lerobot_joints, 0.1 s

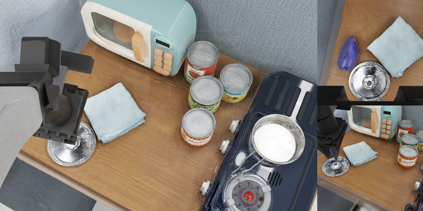R joints 28 87 50 -38 3 12, 230 123 62, 26 8 -96, 26 -96 -1, 27. Camera 95 -153 769, 36 20 -91, 47 -88 0
{"j1.pos": 28.2, "j2.pos": 86.6, "j3.pos": 50.4, "j4.pos": -38.5, "j5.pos": 3.1, "j6.pos": 12.5, "grip.pos": 36}

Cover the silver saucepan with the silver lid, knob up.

{"j1.pos": 28.2, "j2.pos": 87.1, "j3.pos": 50.3, "j4.pos": -38.0, "j5.pos": 3.0, "j6.pos": 12.3, "grip.pos": 36}
